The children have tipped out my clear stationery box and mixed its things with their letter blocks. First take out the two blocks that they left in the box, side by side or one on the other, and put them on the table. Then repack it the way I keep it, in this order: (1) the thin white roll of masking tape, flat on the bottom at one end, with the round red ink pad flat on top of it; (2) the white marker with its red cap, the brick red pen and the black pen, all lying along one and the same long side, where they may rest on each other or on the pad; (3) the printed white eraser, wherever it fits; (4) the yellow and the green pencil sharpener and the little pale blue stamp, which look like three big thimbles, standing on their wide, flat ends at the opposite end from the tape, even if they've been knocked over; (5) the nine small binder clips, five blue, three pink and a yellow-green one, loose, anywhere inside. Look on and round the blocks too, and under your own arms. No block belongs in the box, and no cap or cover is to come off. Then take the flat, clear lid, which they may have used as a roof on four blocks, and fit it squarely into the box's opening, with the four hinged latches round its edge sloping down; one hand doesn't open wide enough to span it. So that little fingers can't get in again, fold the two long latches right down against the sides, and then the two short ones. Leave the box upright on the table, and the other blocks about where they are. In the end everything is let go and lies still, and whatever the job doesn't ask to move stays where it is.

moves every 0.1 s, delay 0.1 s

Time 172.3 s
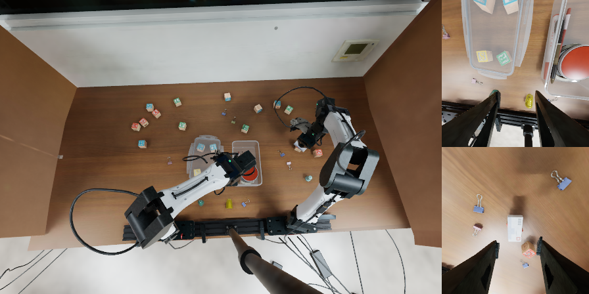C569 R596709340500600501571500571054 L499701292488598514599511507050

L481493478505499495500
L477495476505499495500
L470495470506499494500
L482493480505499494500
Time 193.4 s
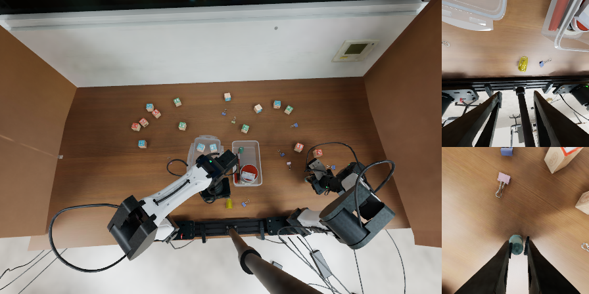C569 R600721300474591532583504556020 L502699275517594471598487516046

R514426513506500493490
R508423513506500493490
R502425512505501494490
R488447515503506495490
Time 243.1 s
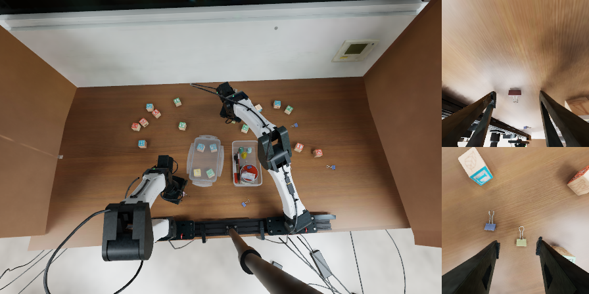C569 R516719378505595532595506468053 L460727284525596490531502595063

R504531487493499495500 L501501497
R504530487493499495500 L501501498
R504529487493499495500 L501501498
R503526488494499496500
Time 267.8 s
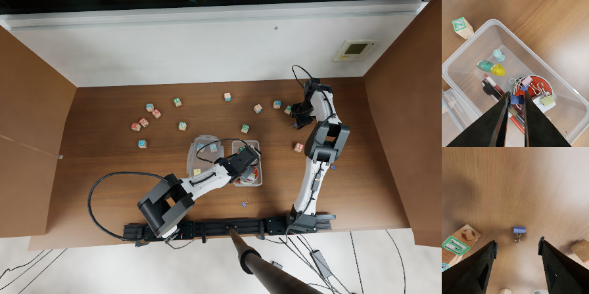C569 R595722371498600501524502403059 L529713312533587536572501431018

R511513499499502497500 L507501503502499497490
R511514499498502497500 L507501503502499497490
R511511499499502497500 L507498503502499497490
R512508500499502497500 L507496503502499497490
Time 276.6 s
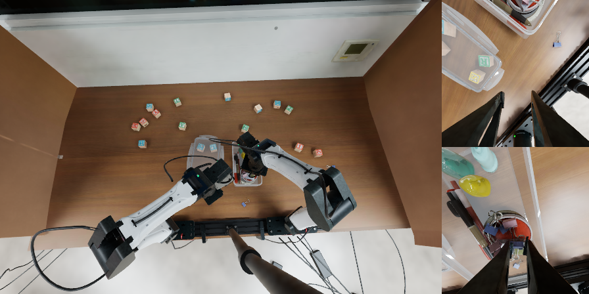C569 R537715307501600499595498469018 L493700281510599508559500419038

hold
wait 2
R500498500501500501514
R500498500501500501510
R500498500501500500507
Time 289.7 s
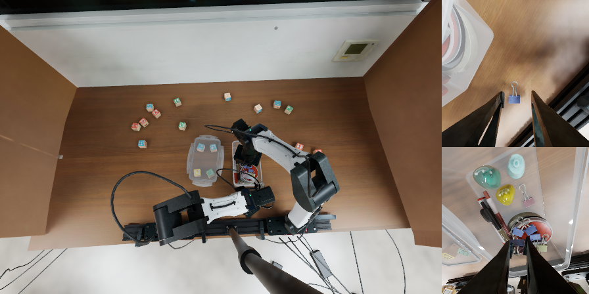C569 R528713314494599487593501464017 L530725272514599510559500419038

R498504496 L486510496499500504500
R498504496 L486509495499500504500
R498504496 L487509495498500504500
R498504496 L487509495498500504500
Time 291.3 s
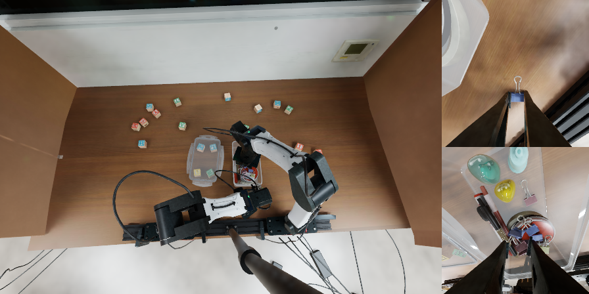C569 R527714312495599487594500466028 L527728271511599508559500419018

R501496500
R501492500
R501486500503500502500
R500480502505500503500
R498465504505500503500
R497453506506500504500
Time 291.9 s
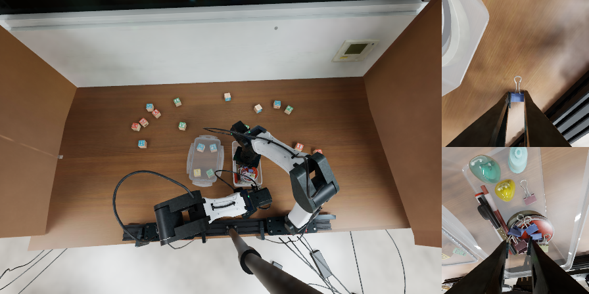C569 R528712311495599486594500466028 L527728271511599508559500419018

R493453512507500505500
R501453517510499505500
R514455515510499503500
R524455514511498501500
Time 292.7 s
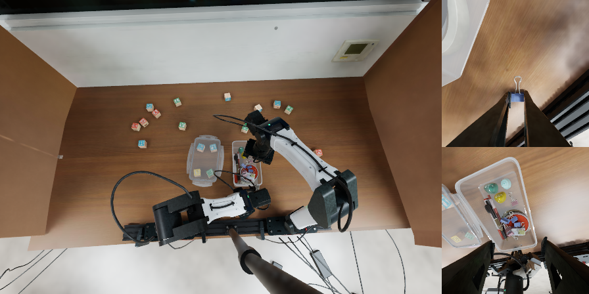C569 R539695315494600496595505469072 L523727269505600506559502419018

R536494505508494497518 L526453509503500490490
R539493508510494497500 L522447507503500491490
R546492509511494497500 L520441506503500491490
R535491507509494497500 L522450507503500490490
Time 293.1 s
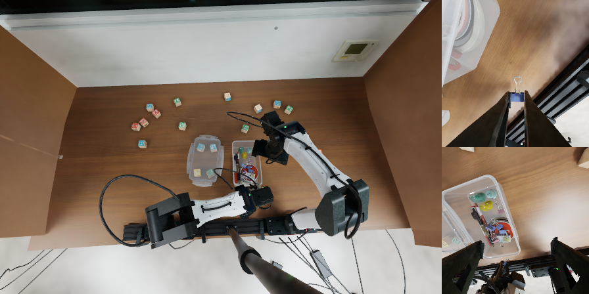C569 R550696316496600502596505473095 L523717269504600506559502419018

R535492506509493496500 L522454515503498491490
R539493507509493496500 L519455522503497493490
R546492507510493496500 L520451528503496493490
R534492505508493496500 L519460525503497492490
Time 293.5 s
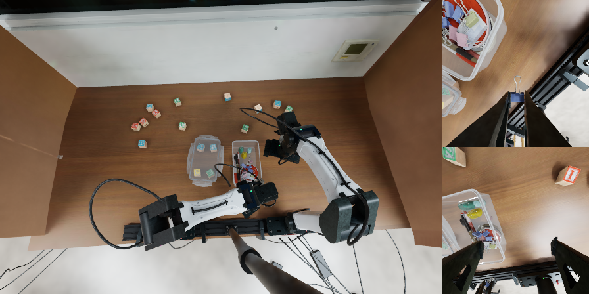C569 R562695318498600510597504478095 L525706272505600507560502420018

R533492504508492496500 L520472531503496492490
R536493505509492496500 L518482538502495494490
R543493506510493496500 L520485547502493495490
R531492503508493497500 L517489536501496497490
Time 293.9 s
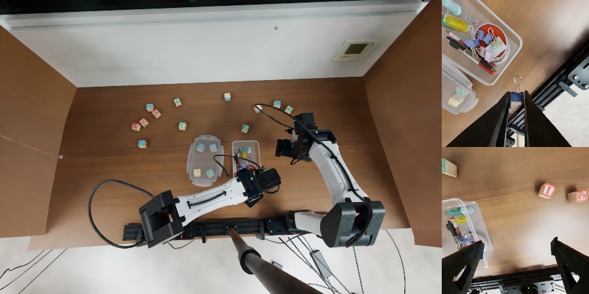C569 R574695321500599517598503483095 L528700282509599509566501425018

R526500503507493498500 L517495535502496497490
R526508504507493498500 L519498538502496496490
R530513503507494498500 L519501545502494496490
R520507500505494499500 L518499535502496495490
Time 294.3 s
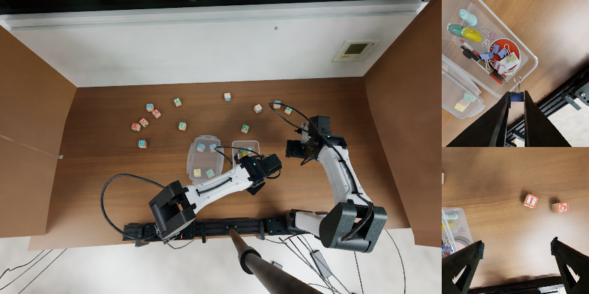C569 R584698323503597524599500487095 L530701292507599509571501429018

R508500499503495500500 L514504523502498496490
R501496500502497501500 L513508513502500496490
R500494502503499501500 L510513511502500497490
R500494501503500501500 L505516508
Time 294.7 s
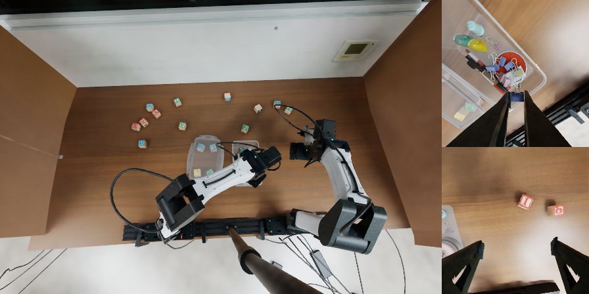C569 R588700322503597525600499492095 L533705298509599511573501432018

R500494501 L501517505
R501495501 L501514506
R501496501 L502511506
R500498501 L502510506500500500490
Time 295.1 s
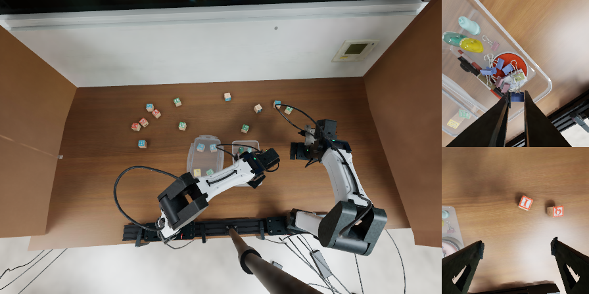C569 R588699322503596527600500492095 L532710298509599511573501432018

L503510506
L503509506
L503507506
L503505506
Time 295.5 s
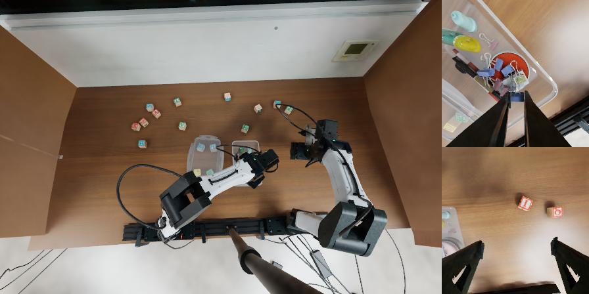C569 R588699323502596528600500492095 L532713298508599510573501432018

L503504506
L503503506
L503502506
L504501506
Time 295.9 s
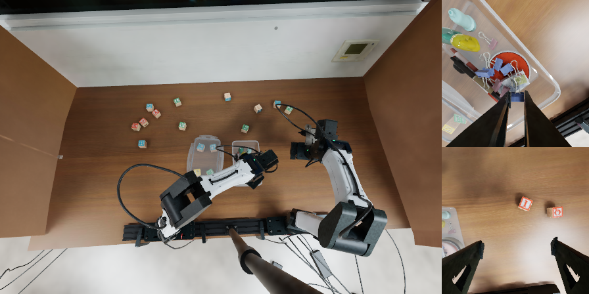C569 R588699323502596528600500492095 L532713298508599510573501432018

L504501506
L504500505
L505498504
L504497504
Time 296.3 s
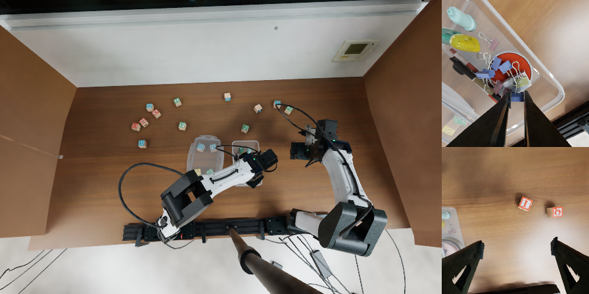C569 R588699323502596528600500492095 L532714299508599510573501432018

L504497503
L504497503
L503497502
L503497502
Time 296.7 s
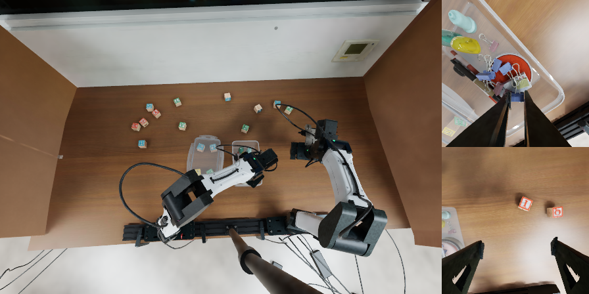C569 R588699323502596528600500492095 L532714299508599510573501432018

L502498501
L501498501
hold
hold
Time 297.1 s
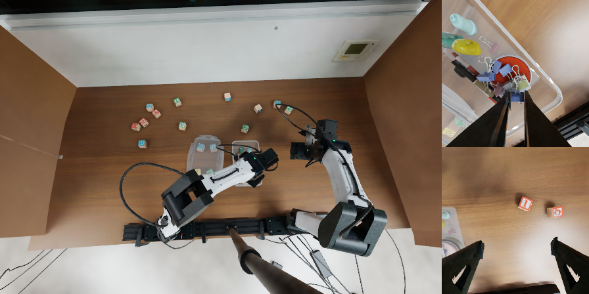C569 R588699323502596528600500492095 L533714300509599511573501432018

L500499500500500500514
L500499500500500500510
L500499500500500500507
hold
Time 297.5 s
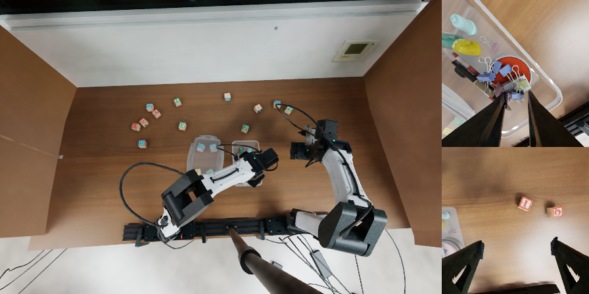C569 R588699323502596528600500492095 L533714300509599511573501432028

hold
hold
L500496500
L500493500500500499500
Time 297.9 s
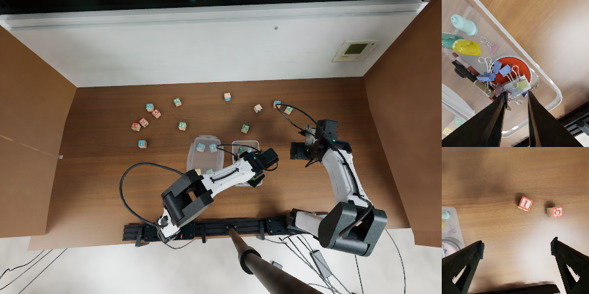C569 R588699323502596528600500492095 L533714300509599511573501432028

L500487499501500498500
L499482499502500497500
L501467500502500496500
L504453502503500494500
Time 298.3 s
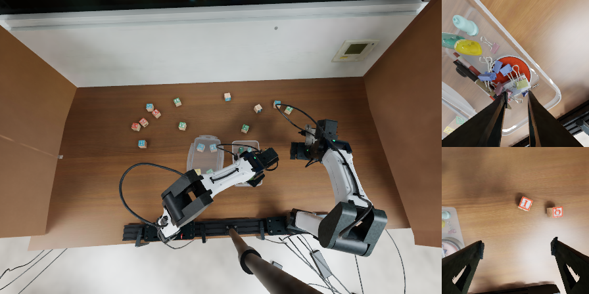C569 R588699323502596528600500492095 L532713299508599510573501432028

L508452504504500493500
R489497506 L494457500502496495500
R477495513502500500500 L478465494499492498500
R472493517 L471470492497490500500
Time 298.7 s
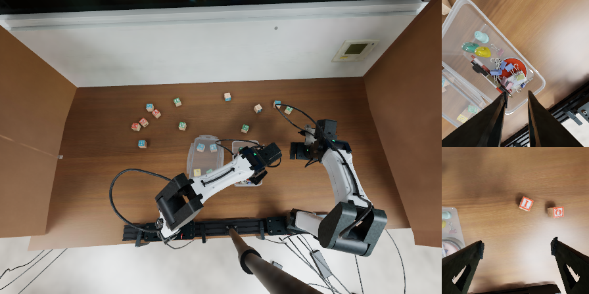C569 R586699323502596528600500492095 L532701300510599512574501433028

R469494519503502500500 L469478492497487499540
R467494521503503500500 L465489490496486499540
R463496522502503500500 L460497487495484500540
R472496519502504499500 L466501487495487501529
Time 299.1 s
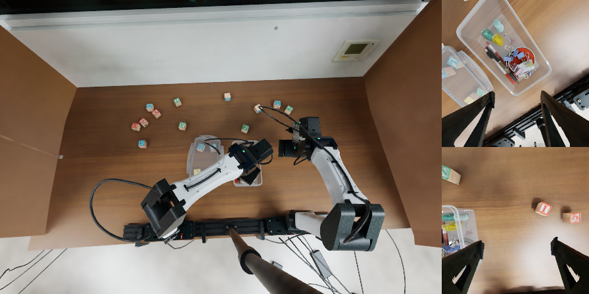C569 R574699326500596529600502495095 L523694299509599511581499441072

R472496519502505499500 L467501487496487501518
R469495520502505499500 L464502486495486501505
R462496523502504500500 L458502485495484502500
R471496520502504500500 L467501487496487501500
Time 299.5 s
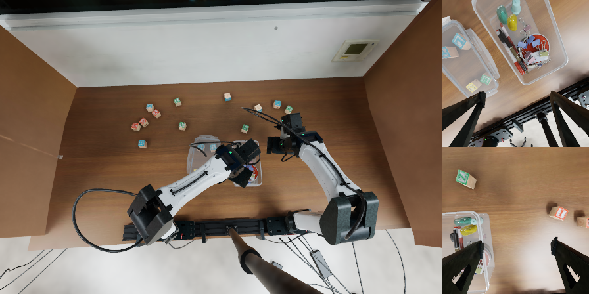C569 R561699330499596529600502495095 L511694297506599508589498454095

R471497519502504500500 L468502486496487501500
R468496520503504500500 L465503486495486502500
R460496522503503500500 L459504485495484502500
R470497519503503500500 L468503487496487501500
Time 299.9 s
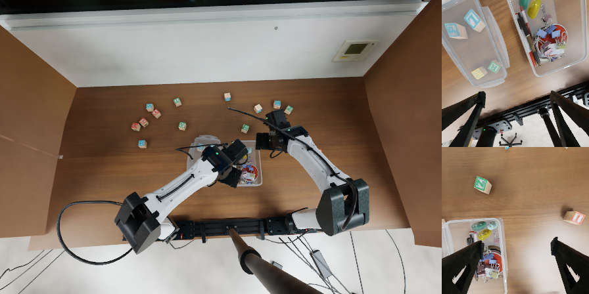C569 R550699334498595530600503495095 L501694295504600506594498466095

R470497519502504500500 L468503486496488502500
R467497520502504499500 L465505485496487502500
R458498521502503499500 L459506484495485503500
R469499515 L468505486496488502500
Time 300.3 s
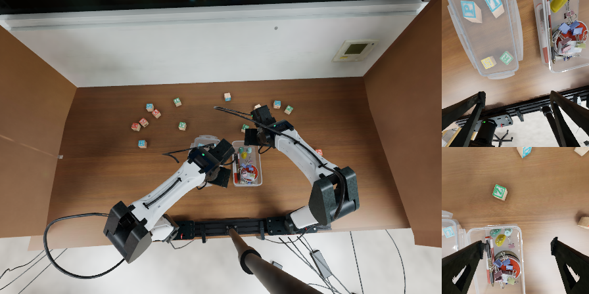C569 R538699339498595531600504494095 L490693293502600504598499479095

R470499515501503499500 L476516488497490501500
R468499517502503499500 L479527489497491501500
R459499520 L477535488497491502500
R469501514 L482527489497493502500
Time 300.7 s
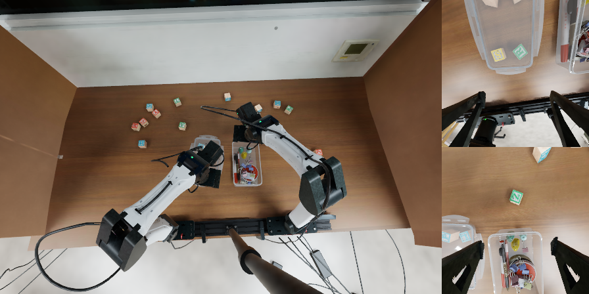C569 R529699342497595532600505494095 L484698292501600503599500487095

R469501515 L488529490498495501500
R467500516 L494535493499497500500
R458500519502502500500 L493543490498498501500
R468501514 L492535488496498503500
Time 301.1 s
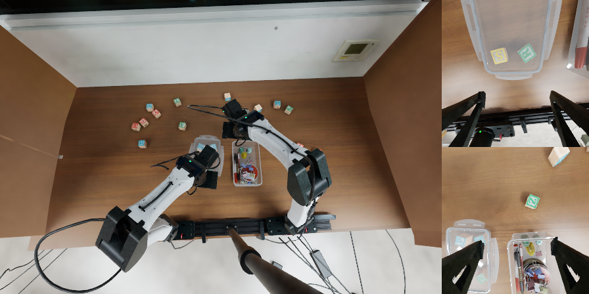C569 R518699346497595532600505493095 L483707292502600505600499490095

R469502514 L492522487495498503500
R466501516 L494511490497498502500
R457502518 L495508492498498501500
R467504513 L494508491497498502500
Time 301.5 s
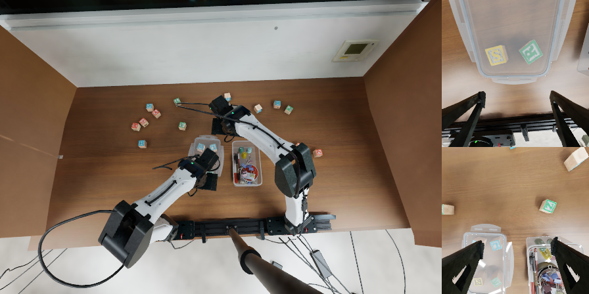C569 R505699350496595532600506493095 L482712291501600504600499490095

R469508512 L494508490497498502500
R468512512501502497500 L494508491497498502500
R464514513500502497500 L495507492498498501500
R472514508500501497500 L498504496
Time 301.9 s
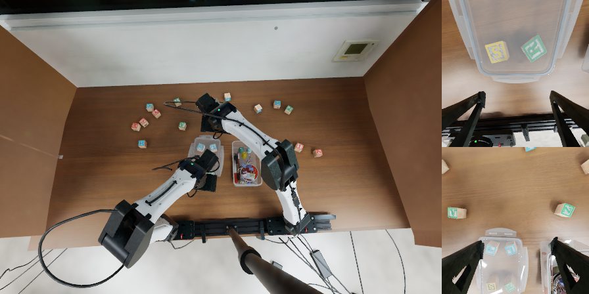C569 R495701353497595531600505493095 L481714290499600502600501492095

R481518507500501497500 L499501498
R488518507500501497500
R490520507500501496500
R491521504499501496500
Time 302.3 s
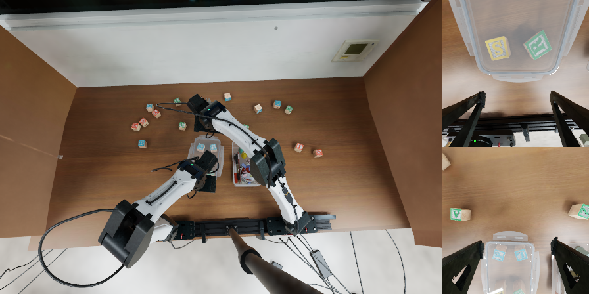C569 R490704355498595530600505492095 L481714289499600501600501492095

R491519503499500496500
R492516503500500497500
R493514503500500497500
R493514502500500497500
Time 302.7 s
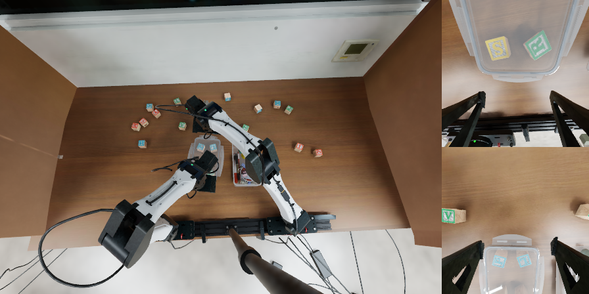C569 R489709355500596528600503492095 L481714289499600501600501492095

R493514502500500497500
R494515501500500497500
R495512501500500497500
R496509500500500497500
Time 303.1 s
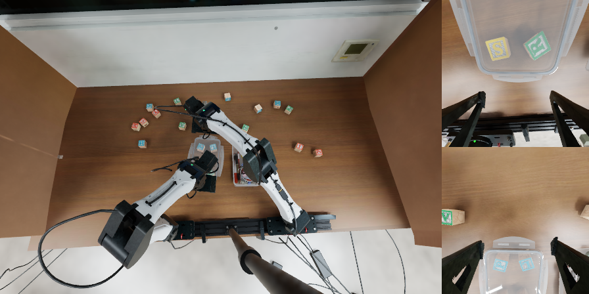C569 R487711356500596527600502492095 L481714289499600502600501492095

R496507501
R496507501
R497508500
R498509499
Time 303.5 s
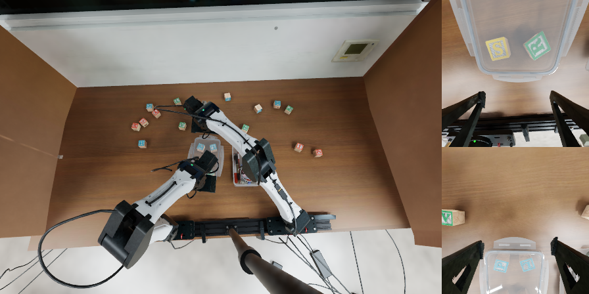C569 R487711356500596527600502492095 L481714289499600502600501493095

R498507499
R499504500
hold
R501498502
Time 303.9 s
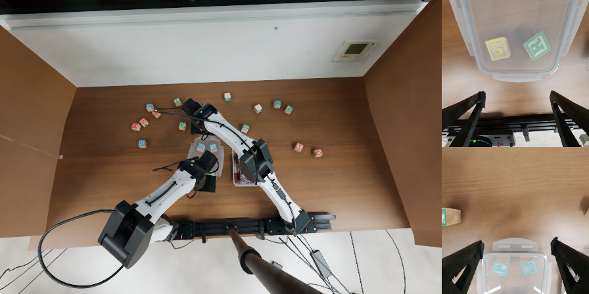C569 R486714356503596527600499492095 L481714289499600501600501492095

R500498502
R500499501
hold
R501502499
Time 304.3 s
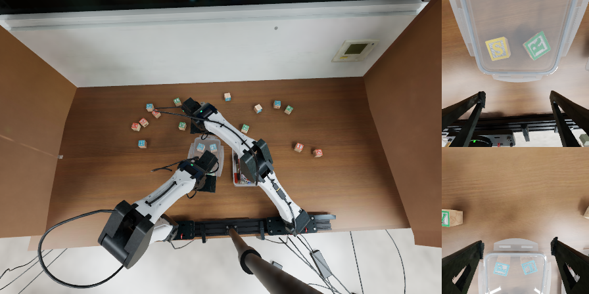C569 R486713356502596528600500492095 L481714289499600501600501492095

R501502500
R501502499
R501502499
R501502499
R501502499
R501502499
R501502499
R501502499
R501502499
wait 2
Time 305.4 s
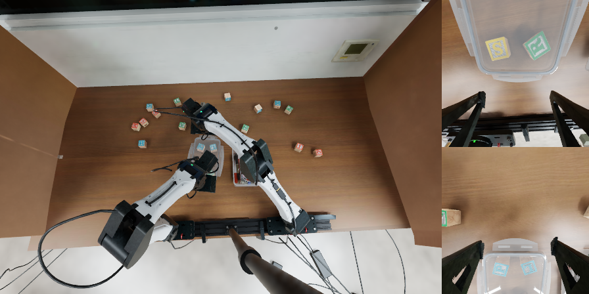C569 R486714356503596527600499492095 L481714289499600501600501493095

hold
hold
L500515497
L501526496500501500500
L499532492498502502500
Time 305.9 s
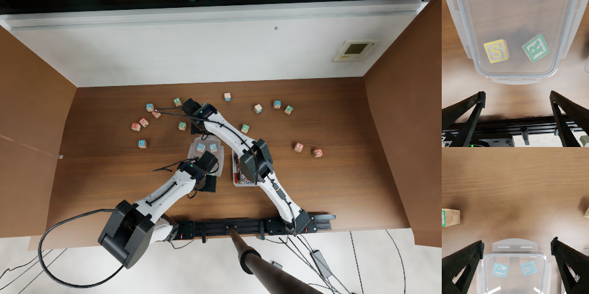C569 R486714356503596527600499492095 L481716290501600504600499493095

L498523491496502503500
R500506501 L498513493497501502500
R500511501 L500505497
R501514500 L501503498
